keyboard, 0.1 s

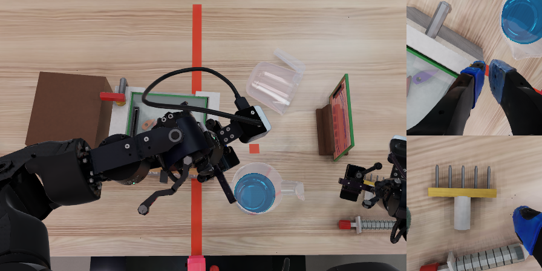R 323 858 163, 10 95 30, 96 -2 -27, 81. L 33 733 190, 31 94 15, 44 0 -90, 5. Camera 896, 0 96 29, 100 0 0

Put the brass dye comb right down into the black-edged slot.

R> d1 f4 w1 L> x1
